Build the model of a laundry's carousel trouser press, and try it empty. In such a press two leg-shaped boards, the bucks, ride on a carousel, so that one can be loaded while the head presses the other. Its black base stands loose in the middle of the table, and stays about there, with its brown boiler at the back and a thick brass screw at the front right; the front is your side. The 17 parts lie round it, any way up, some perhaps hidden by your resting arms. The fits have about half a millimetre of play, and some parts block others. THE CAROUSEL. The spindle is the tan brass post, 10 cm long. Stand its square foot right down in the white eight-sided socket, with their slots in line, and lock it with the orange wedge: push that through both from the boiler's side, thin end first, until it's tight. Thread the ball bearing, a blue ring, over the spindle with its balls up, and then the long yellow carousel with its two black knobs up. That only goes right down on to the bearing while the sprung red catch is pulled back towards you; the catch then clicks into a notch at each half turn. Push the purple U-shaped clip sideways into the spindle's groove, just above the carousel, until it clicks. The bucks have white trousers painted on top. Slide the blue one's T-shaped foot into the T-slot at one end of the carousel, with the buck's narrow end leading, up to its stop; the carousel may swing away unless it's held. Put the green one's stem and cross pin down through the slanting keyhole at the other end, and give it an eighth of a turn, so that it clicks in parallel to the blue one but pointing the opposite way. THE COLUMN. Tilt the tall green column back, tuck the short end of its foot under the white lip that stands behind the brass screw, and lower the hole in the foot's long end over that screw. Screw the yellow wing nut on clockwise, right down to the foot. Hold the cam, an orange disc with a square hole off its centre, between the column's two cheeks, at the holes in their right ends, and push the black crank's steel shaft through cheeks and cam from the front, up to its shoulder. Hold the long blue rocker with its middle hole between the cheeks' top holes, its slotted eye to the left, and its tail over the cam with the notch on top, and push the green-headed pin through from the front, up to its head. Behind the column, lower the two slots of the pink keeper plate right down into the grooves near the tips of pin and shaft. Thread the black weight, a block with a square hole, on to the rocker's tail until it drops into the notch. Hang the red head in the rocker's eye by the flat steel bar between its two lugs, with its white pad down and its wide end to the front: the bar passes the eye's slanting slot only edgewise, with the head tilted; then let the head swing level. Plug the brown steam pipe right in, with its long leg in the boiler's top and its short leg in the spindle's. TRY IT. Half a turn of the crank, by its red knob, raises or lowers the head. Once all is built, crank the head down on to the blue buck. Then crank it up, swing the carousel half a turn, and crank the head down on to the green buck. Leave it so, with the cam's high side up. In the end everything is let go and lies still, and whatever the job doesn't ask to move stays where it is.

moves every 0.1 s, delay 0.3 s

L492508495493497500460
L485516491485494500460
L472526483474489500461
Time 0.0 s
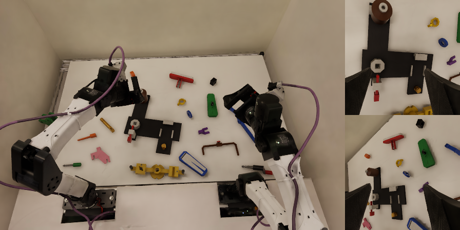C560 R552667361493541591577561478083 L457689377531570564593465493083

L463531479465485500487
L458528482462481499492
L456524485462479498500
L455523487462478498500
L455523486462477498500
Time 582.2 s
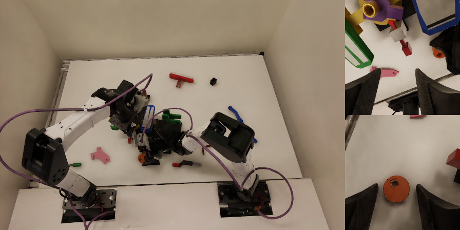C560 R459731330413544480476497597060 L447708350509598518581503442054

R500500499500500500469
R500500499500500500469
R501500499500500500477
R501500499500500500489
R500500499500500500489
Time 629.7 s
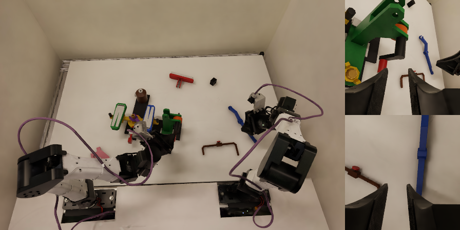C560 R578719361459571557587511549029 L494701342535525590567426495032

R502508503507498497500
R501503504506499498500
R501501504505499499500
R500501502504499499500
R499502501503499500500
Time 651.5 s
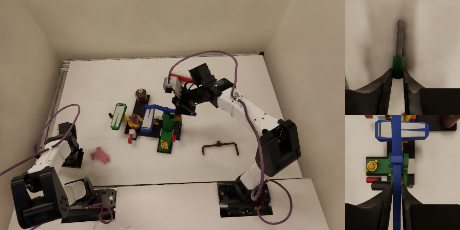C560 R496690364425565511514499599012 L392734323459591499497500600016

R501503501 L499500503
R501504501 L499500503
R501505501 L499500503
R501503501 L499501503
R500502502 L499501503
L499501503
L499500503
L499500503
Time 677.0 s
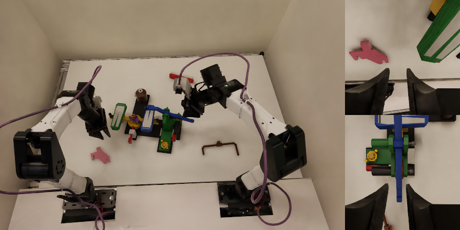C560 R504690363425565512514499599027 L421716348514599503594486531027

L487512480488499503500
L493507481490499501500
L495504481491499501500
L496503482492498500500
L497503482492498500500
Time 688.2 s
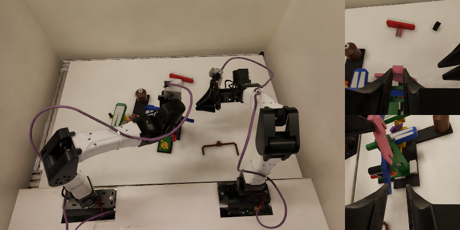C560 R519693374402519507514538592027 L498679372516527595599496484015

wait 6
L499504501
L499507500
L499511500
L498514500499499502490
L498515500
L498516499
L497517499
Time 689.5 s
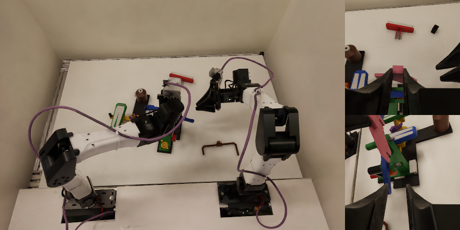C560 R519693374402519507514538592027 L498678372516526595599495484015

L497519500
L498519500
L499518500
L499517500
L499518499
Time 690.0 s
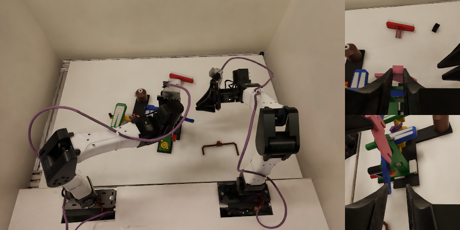C560 R519693374402519507514538592027 L497680371516526595599496484015

L499518499
L499518498
L499517498
L499516498
L499516498
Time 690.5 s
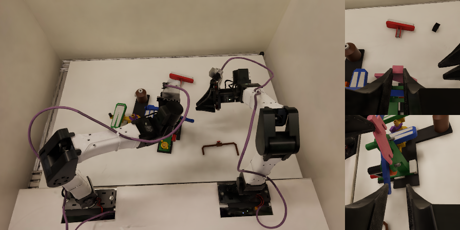C560 R519693374402519507514538592027 L497681371516526595599495484015

L499515498
L499515498
L500514498
L500513498
L501508499
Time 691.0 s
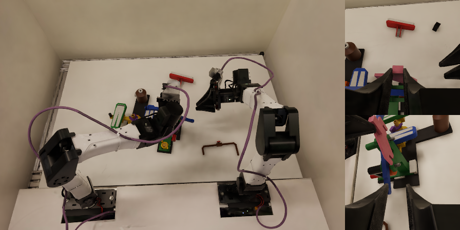C560 R519693374402519507514538592027 L497682371516526595599496484016

L501503499
hold
hold
hold
hold
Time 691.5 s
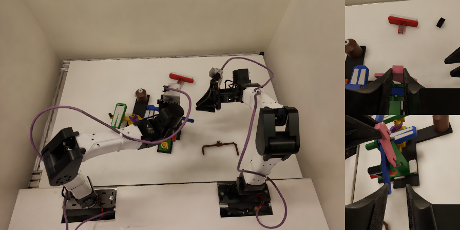C560 R519693374402519507514538592027 L496686371514527595599498486016

hold
L501499498
L502499497500501500490
L502499497
L502499497
L501499498
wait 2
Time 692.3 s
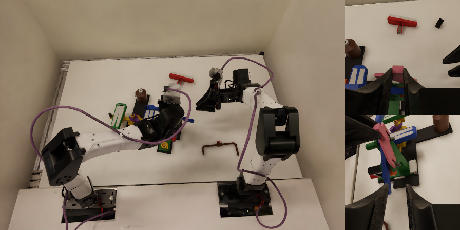C560 R519693374402519507514538592027 L497685371515527595599497485016

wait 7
L500501499
L500502500
L500503500
L500504500
L500503500
L500504500
L500504500
L500503500
L500503500
L500503500
L500502500
L500502500
hold
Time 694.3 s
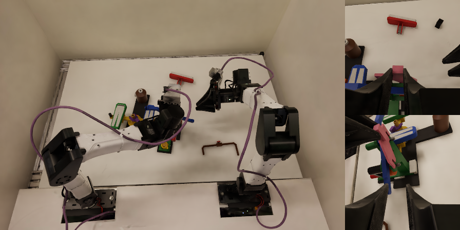C560 R519693374402519507514538592027 L497686371515526595599497486016

L500502500
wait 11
L500502500500500501490
L499502500
hold
hold
hold
hold
hold
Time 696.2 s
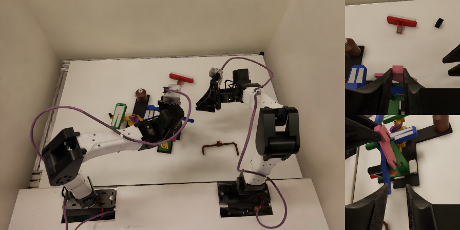C560 R519693374402519507514538592027 L497686371515527595599497485016

L500501500
L500502500
L500503500
L500504500
L499506500499500501490
L499508499499501502490
L499510499
L499512499498501503490
L499513499498501504490
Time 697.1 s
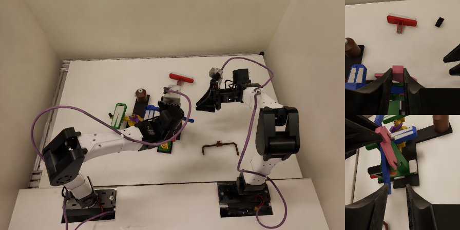C560 R519693374402519507514538592027 L497687371515527595599497485016

L499512498497500503490
L498510498498500503490
L498507498498500502490
L498506498
L498506498
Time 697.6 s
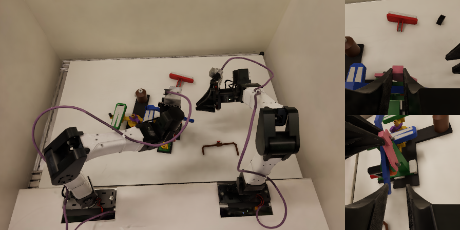C560 R519693374402519507514538592027 L497689371515527595599499485015

L498506498
L498506498
L498505499
L498505499
L498505499
L498505499
L498508498498501503490
L498511498497501504490
L498514497497501504490
L498517497496501504490
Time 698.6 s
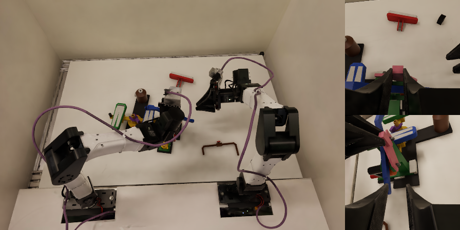C560 R519693374402519507514538592027 L497690371515527595599498485015

L498518497496501505490
L498519496495502505490
L498516496496502504490
L498516496496502504490
L498516496496502504490
L498516496496502504490
L498516496496502504490
L498516496496502504490
L498516496496502504490
L498516496496502504490
L498516496496502504490
L498516496496502504490
L499508498498501502490
L500499500499500500490
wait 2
L500500500499500500514
L500500500499500500512
L500500500499500500510
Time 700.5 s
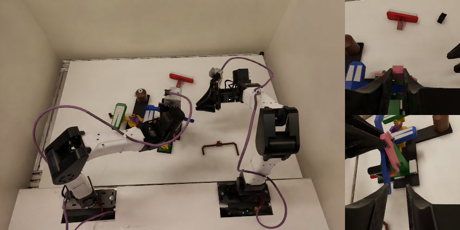C560 R519693374402519507514538592027 L497691371515528595599499485016

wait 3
L501498495
L501497490
L500495484
L499493480
L498493480
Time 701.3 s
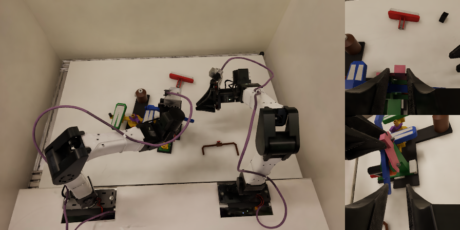C560 R519693374402519507514538592027 L496691370514529595599499486027

L497485489502499496500
L494481494504497494500
L495476497505496492500
L496474497506496492500
L495473498506495492500
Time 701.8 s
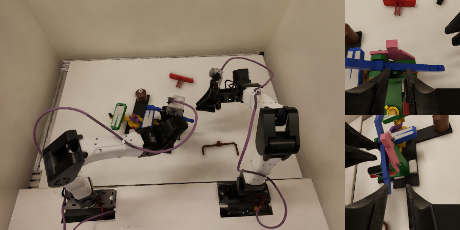C560 R519693374402519507514538592027 L497695362517536592598505480027

L496472499507495492500
L497471499507494491500
L498472502507494490500
L498472504507494490500
L499473506507495490500
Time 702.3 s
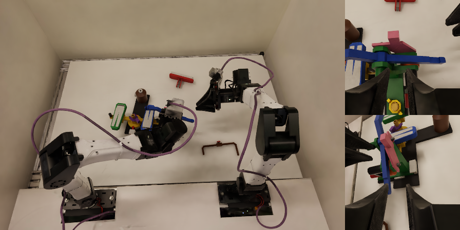C560 R519693374402519507514538592027 L496695358517536592598506479026

L499472506507495490500
L499473506507495490500
L499473506507495490500
L500475506506495491500
L502480505505497492500
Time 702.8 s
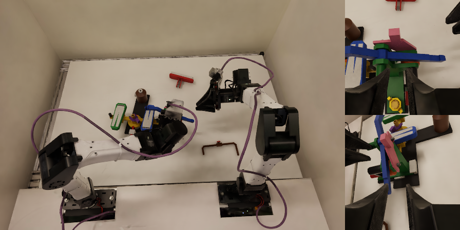C560 R519693374402519507514538592027 L495695358517536592598506480026

L504487504503498494500
L506492503502500495500
L505495502501501497500
L504497501
L503499500
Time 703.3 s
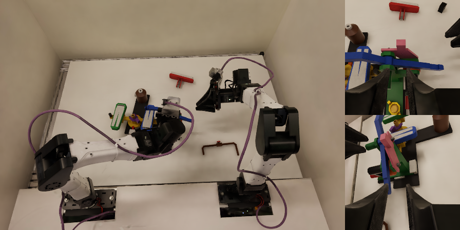C560 R519693374402519507514538592027 L494689359514530594599501485026

hold
hold
hold
R505506506501502497517 L501503499499501502500
R511512513501504493517 L500504498498502503500
R519519524502507488512 L495503499496502505500
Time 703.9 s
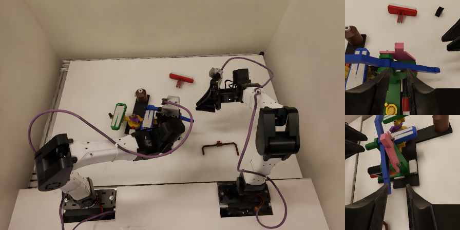C560 R519693374402519507514538592027 L495688360515529595599499485026

R526523532502509484500 L489502500494503507500
R528525532501509482500 L486500501494503508500
R529524532501509483500 L479491507494502506500
R530523532501508483500 L473486512495501505500
R532522534501509484500 L470482515495501504500
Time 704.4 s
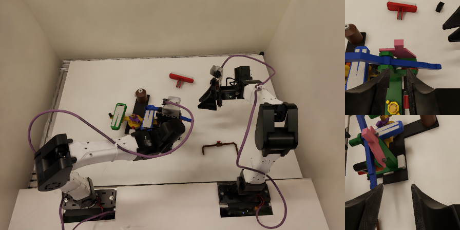C560 R524698383405529514524533591044 L494689358516533593598501482026

R525517525501507488500 L478487510496501504500
R524517523501507488500 L476488512496500503500
R523517524501506488500 L473490515496500503500
R527517532502507486500 L464488521496498502500
R525515527501507488500 L468487518498498501500
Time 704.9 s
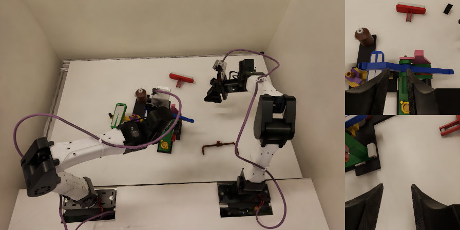C560 R532704394413543523537527589044 L486682363516536592599501483026

R527517526500507487500 L470489516498498501500
R528517527501508487500 L471493516498498501500
R531518533501509486500 L466496519498497502500
R533520535501509485500 L465500519498496502500
R534520538502509485500 L468503515497496503500
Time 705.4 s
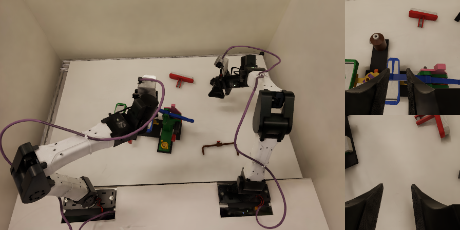C560 R539709406421553531546519587044 L473678370511537592599499488026

R532518536502509486500 L473508511497497503500
R530517533502508487500 L478512507496498504500
R527515530502508488500 L482513504496499504500
R524512528502507490500 L485514502496499504500
R519509521502506492500 L487515500496499504500
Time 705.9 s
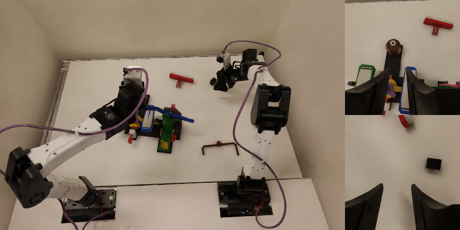C560 R548715419433562539556509582044 L462675377504537593600499496026

R515508518501505494500 L490515499496500504500
R511507516501504495500 L492515498496500503500
R509507516501503496500 L493513498497500503500
R507507513501503496500 L493513498497500503500
R505507511501503497500 L494512498497500503500
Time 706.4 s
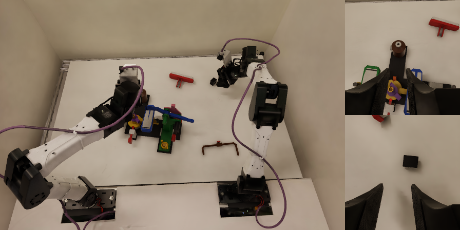C560 R553719427440567544560502580044 L459676378503538593600499498026

R503507510501502497500 L494512499497500503500
R502506511 L495510499497500503500
R501506510 L497507499
R502504508 L498504499
R502502506 L499503499
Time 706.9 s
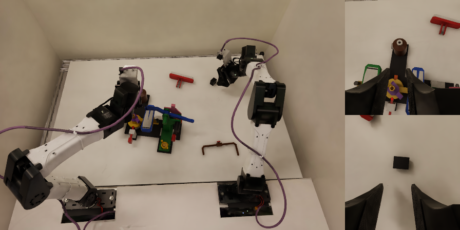C560 R554721430442568545561501579044 L458678378502539592600500498026

R501500506 L500502500
R501500506
R501500505
R501500505
R501500504
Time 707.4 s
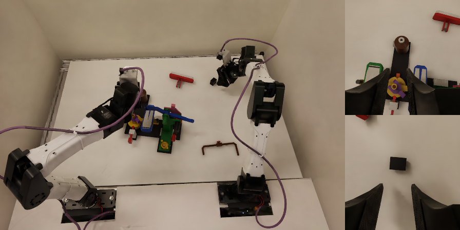C560 R554723431442568545562500579044 L457679377502541591600502497026

R500500503
hold
hold
hold
hold
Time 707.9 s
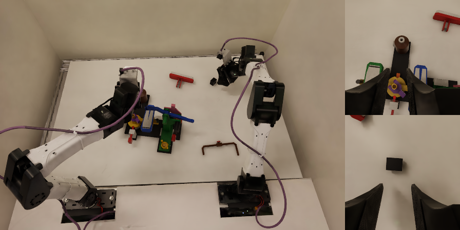C560 R555723432444568547563499578044 L457679377502541591600502497026

hold
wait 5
R498503504500503499500
R495506509501506498500
R489512510501506497500
R485517507500505497500
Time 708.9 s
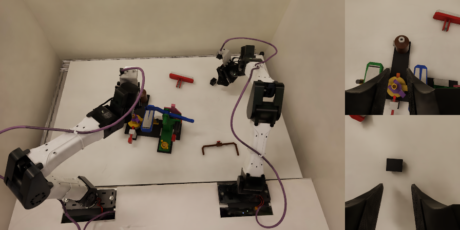C560 R555723432444568547563499578044 L457679377502541591600502497026

R486521503498505498500
R491522499497504499500
R496523497496504499500
R498522496496503499500
R497521496496502499500
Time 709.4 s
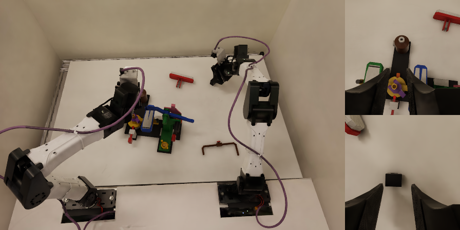C560 R549724437448568551566495575044 L457679377502541591600502497026

R495520496497501500500
R496517496
R496515497
R497515497497500500500
R498514496497500499500
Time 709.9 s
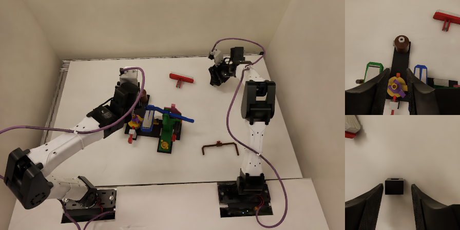C560 R547728438449569551567496574044 L457679377502541591600502497026

R498513495497500499500
R499507497
R500502497
R501502497
R501502497
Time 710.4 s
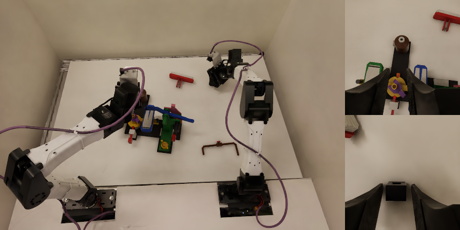C560 R546732437449570550567497574044 L457679377502541591600502497026

R501502497
R500502497
R500502497
R500502497
R500502497
R500502497
R499501498
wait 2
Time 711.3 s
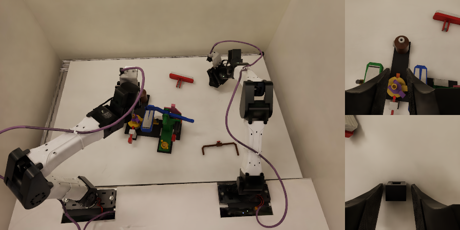C560 R547732437449571549568497574044 L457679377502541591600502497026

hold
hold
R500499500500500500470
R501499500500500500470
R500499500500500500479
R500499500500500500487
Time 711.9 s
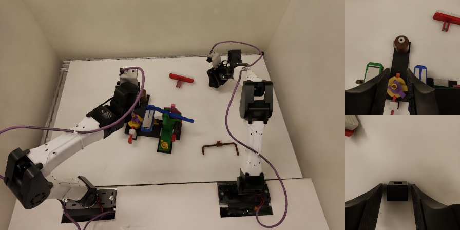C560 R547733437449571549567497574036 L457679377502541591600502497026

R500499500500500500487
R500499500500500500487
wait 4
R500490498499499501490
R499481495
R493461496505494503490
R487441498511489505490
R483441476513485508490
R480446454513482510490
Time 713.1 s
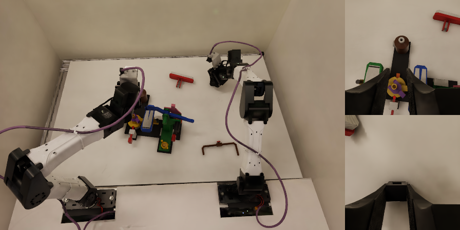C560 R547733436449572548567499574028 L457679377502541591600502497026

R478459432511480510490
R477466431511479511490
R476470435512478512490
R475473436513478512490
R475473435513478513490
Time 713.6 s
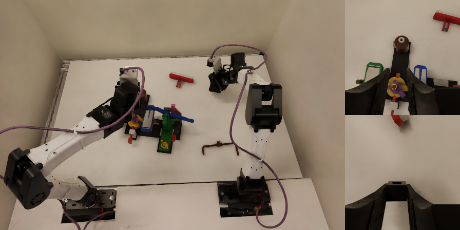C560 R541722414437567540555503583028 L457679378502541591600502497026

R475474433513478513490
R475474434512479514490
R475476433511479513490
R477479437509482513490
R478482440507483512490
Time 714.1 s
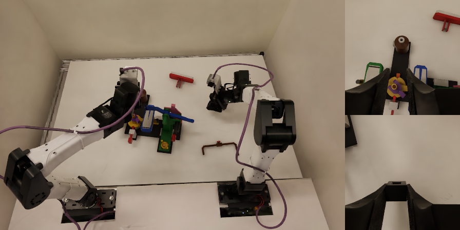C560 R534717385423557528537503593028 L457679378502541591600502497026

R481484455505488510490
R482486466504491509490
R481487478503492507490
R480489485503493507490
R484490492503494506490
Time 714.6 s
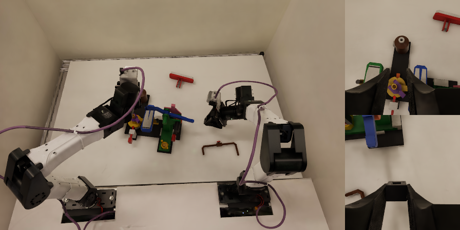C560 R529713365415549520523500597028 L457679378502541591600502497026

R489492495502496506490
R493492498501497506490
R494492499501498506490
R494492499501498506490
R494492499501498506490
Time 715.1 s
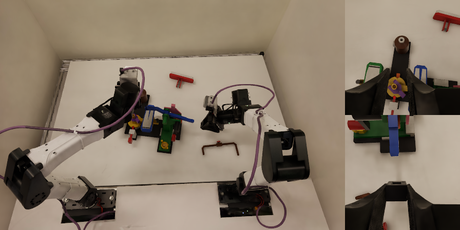C560 R526712361414549517518498598028 L457679378502541591600502497026

R495493499501498505490
R496495499501498503490
R498497499
hold
hold
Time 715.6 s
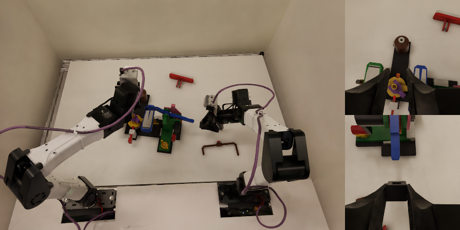C560 R524710361412545516517498599028 L457679378502541591600502497026

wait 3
R496500501501500500490
R492500502501499501490
R492500502
R492501502
R492501503
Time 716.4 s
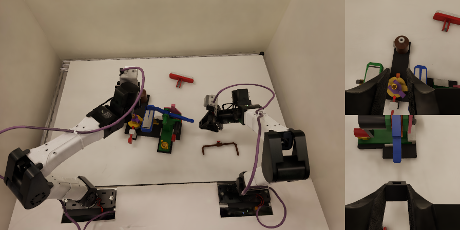C560 R523709361411543515516498599028 L457679378502541591600502497026

R493502502
R494501502
R496502503
R497502502
R498503502
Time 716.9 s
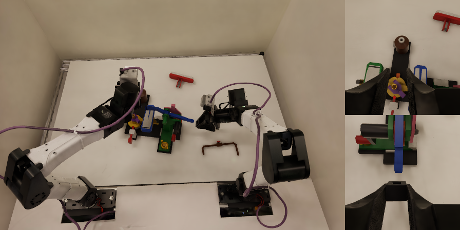C560 R520708361410542514514497599028 L457679378502541591600502497026

R499503503
R500503503
R500504503
R501504503500502498490
R501504503500502498490
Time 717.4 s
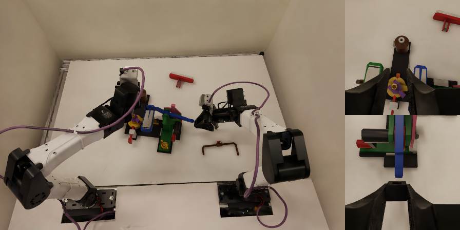C560 R518708361410541514514497599028 L457679378502541591600502497026

R502504502500502498490
R502504502499502498490
R502504502499502498490
R502503502
R501503502
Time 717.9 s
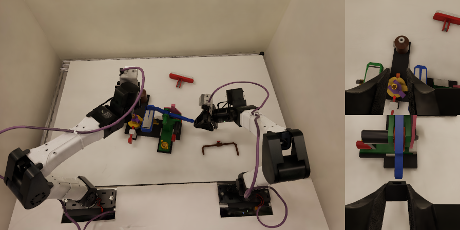C560 R518708361410541514514498599028 L457679378502541591600502497026

R501502501
hold
hold
hold
R499500500
